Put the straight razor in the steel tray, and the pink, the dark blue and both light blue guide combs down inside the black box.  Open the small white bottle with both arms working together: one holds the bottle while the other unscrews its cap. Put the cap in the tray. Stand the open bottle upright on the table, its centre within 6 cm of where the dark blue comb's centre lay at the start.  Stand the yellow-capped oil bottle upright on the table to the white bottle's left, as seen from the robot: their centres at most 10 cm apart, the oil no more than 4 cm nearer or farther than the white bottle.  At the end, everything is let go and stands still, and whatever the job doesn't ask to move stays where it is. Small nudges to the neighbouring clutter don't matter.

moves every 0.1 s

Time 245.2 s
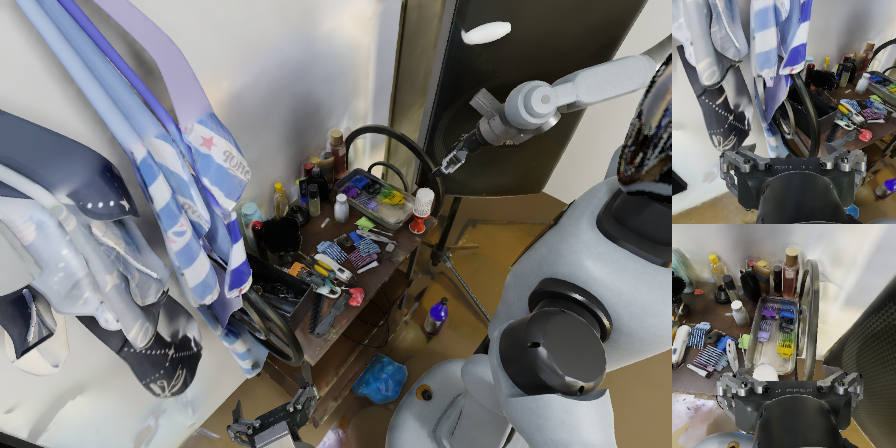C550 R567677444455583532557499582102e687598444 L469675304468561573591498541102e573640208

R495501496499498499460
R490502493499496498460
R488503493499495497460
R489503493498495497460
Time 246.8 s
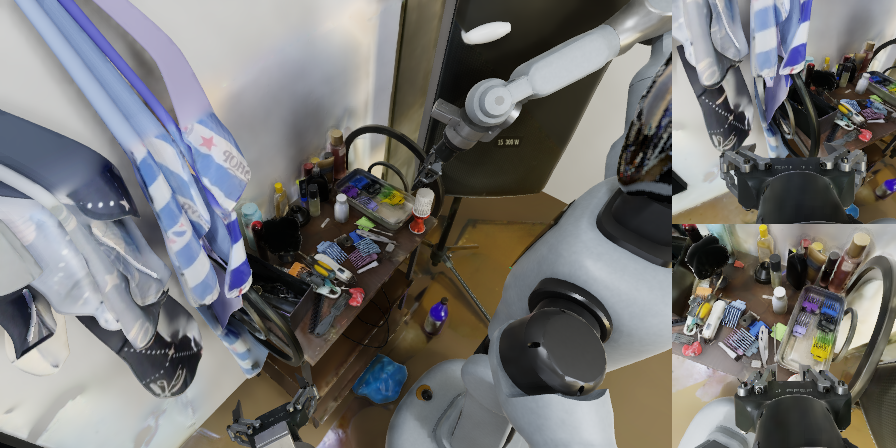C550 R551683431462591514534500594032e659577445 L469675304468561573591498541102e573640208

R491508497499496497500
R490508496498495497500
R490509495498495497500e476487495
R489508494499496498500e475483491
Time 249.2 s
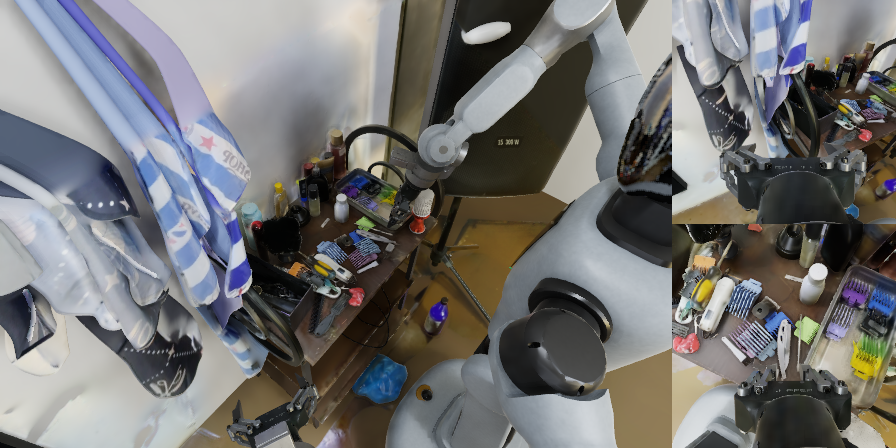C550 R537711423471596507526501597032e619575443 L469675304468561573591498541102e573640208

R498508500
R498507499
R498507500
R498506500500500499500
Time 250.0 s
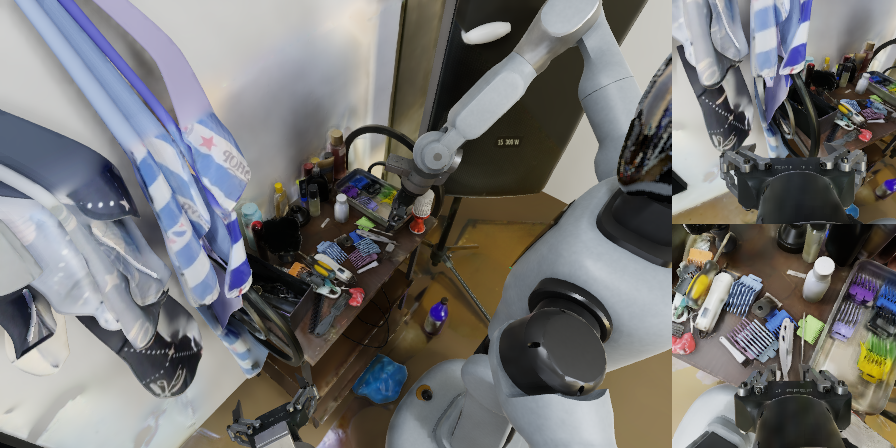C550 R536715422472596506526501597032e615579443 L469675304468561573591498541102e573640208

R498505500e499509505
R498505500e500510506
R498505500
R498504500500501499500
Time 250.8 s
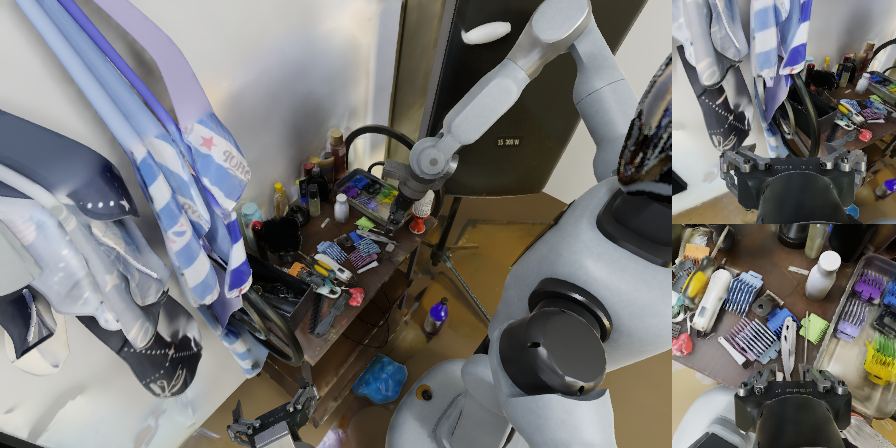C550 R535719421473596507526501596032e613582444 L469675304468561573591498541102e573640208

Re503504504
hold
hold
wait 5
R498504501
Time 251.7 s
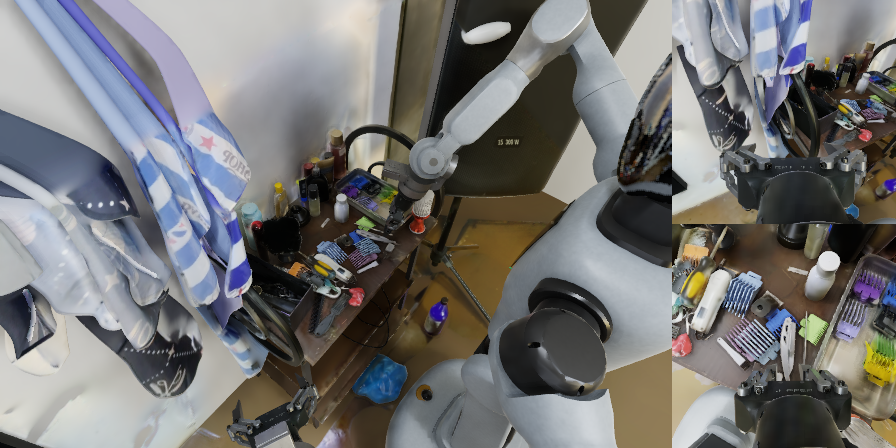C550 R535719422473596507527501596032e614584445 L469675304468561573591498541102e573640208

R497508501
R497510501
R497510501499499500500
R497509501
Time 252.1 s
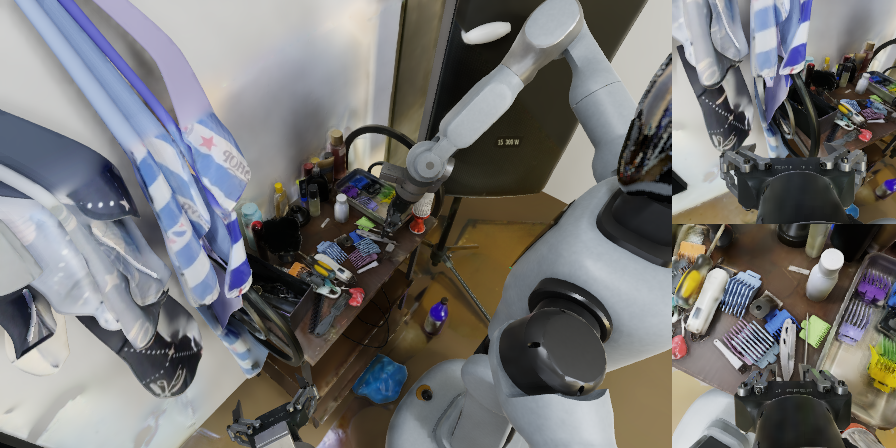C550 R533723422473596506526501597032e612586446 L469675304468561573591498541102e573640208

R498508501
R498507500
R498505500
R499505500e500508504
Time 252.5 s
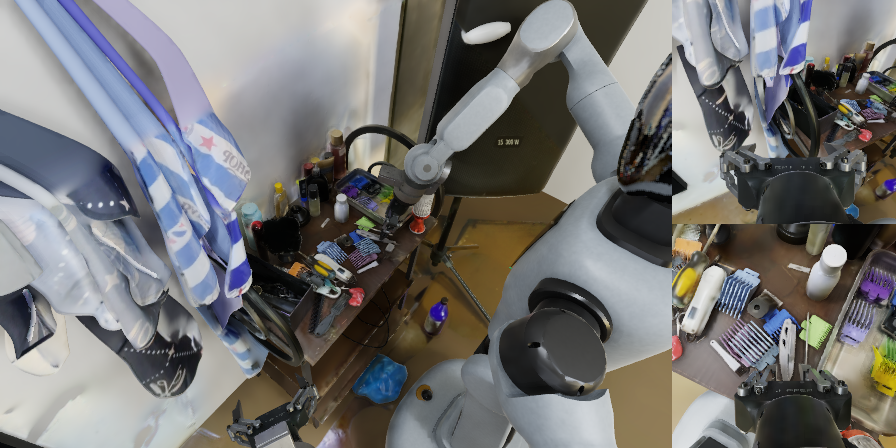C550 R533725423473596506526501597032e611588446 L469675304468561573591498541102e573640208

R499505500e500509504
R499505499
R498504500
R498505500
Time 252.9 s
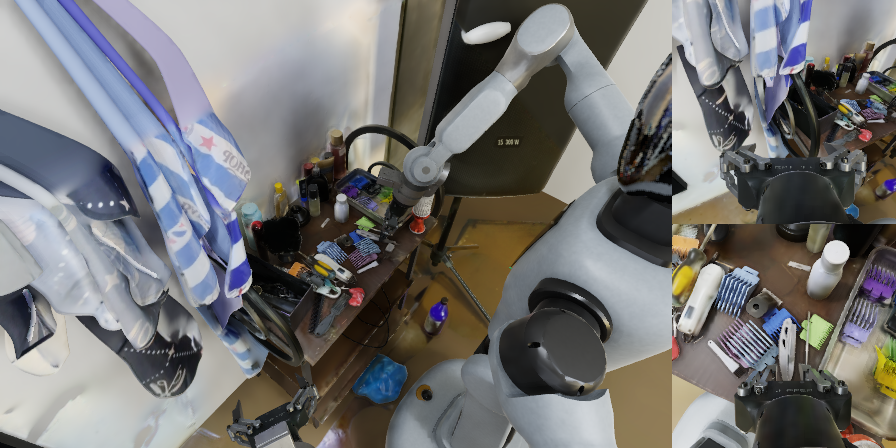C550 R532727423473596506526501597032e611590447 L469675304468561573591498541102e573640208

R498505500
R498505499
R498505499
R499503499
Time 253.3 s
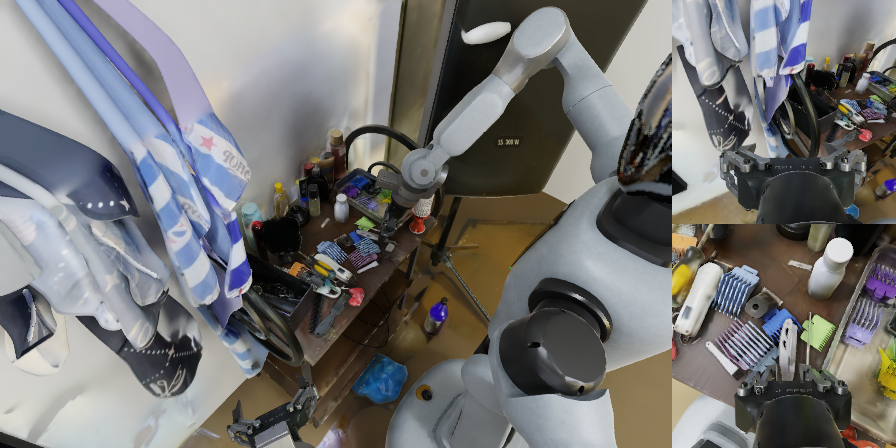C550 R532729423473596506526501597032e609592447 L469675304468561573591498541102e573640208

R499503500
R499504500
R499506500
R499504499e500507503
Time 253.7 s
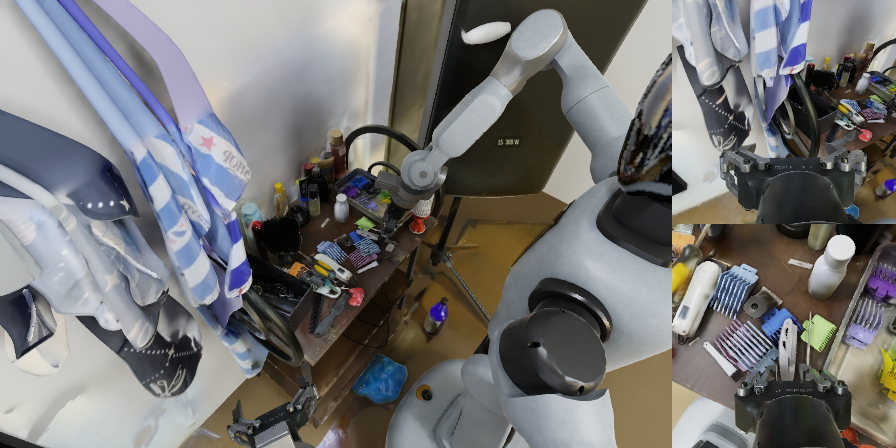C550 R531730423473596506526501597032e609593447 L469675304468561573591498541102e573640208

Re501505502
hold
hold
hold
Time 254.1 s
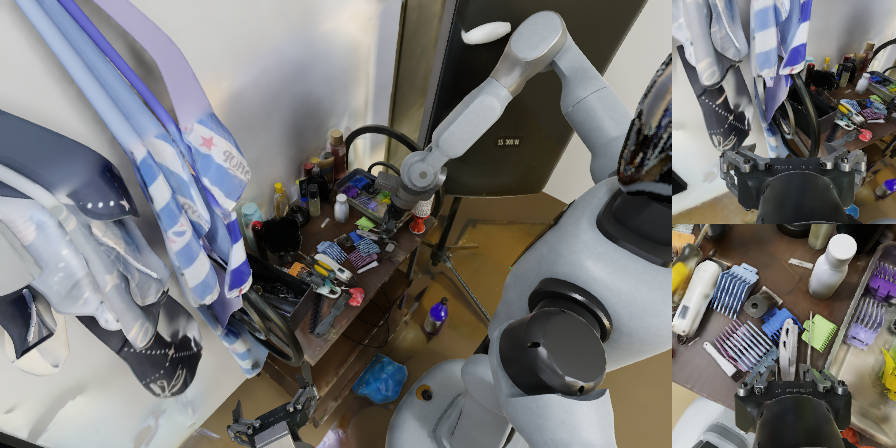C550 R531730423473596506526501597032e609594448 L469675304468561573591498541102e573640208

R500500500500500500476
R500500500500500500476
R500500500500500500484
R500500500500500500487
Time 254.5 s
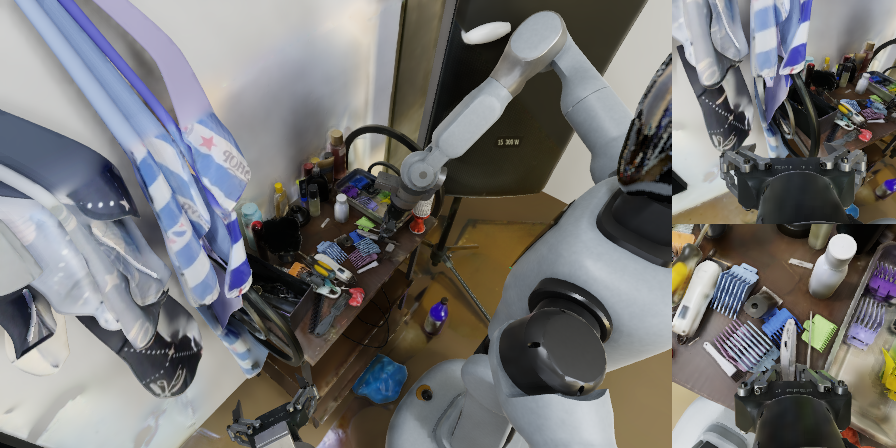C550 R531730423473596506526501597022e609594448 L469675304468561573591498541102e573640208

R500500500500500500487
R500500500500500500487
R500494500
R500488500
R499484500
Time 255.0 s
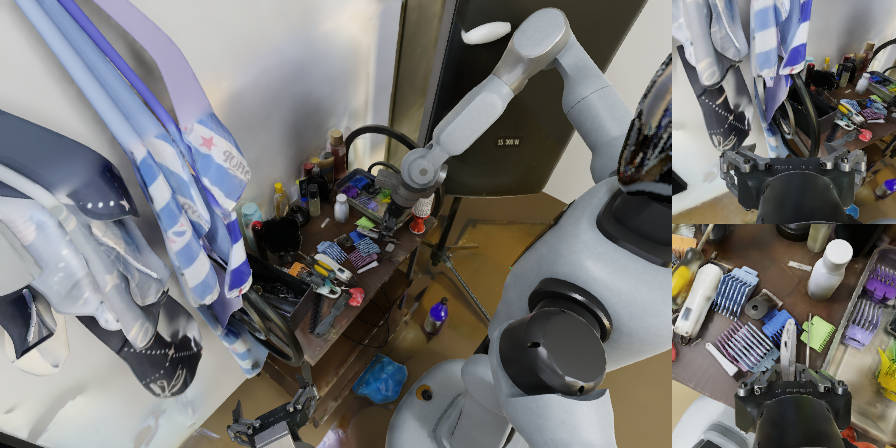C550 R531728423473596506526501597022e610592448 L469675304468561573591498541102e573640208

R500484500
R500484499
R500485499
R500485499
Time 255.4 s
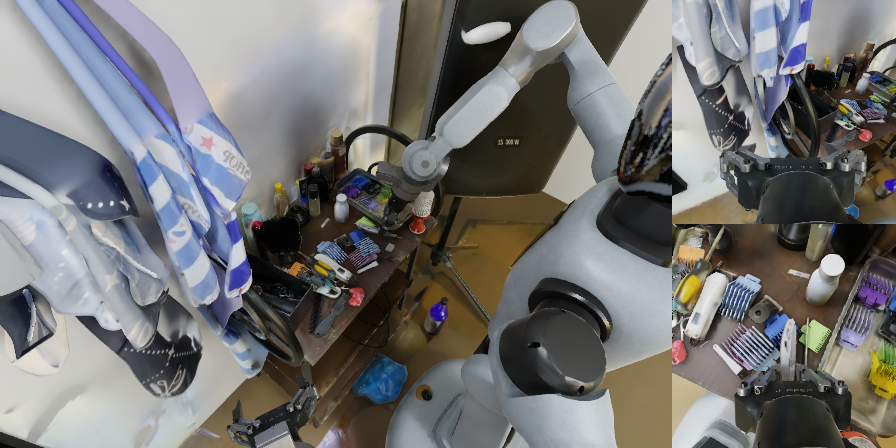C550 R531722423473596506526501597022e612588447 L469675304468561573591498541102e573640208

R500485500
R500484500
R500484500
R500484500
